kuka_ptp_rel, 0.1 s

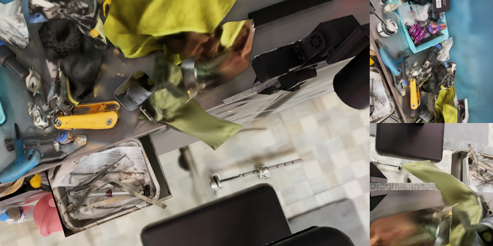R joints -20 -54 33 -124 7 43 79, 373 -186 70, -1 44 -90, 100 6 1, 10. L joints 28 23 68 -155 0 75 -85, 255 437 250, 76 -29 -58, -37 -93 -2, 107. Camera 229 47 899, 15 -5 -99, -34 -94 0

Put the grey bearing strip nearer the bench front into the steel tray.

R: PTP_REL {A1 -0.04, A2 1.50, A3 1.12, A4 -1.76, A5 0.96, A6 3.14, A7 -0.75}
R: GRIP(0.0)
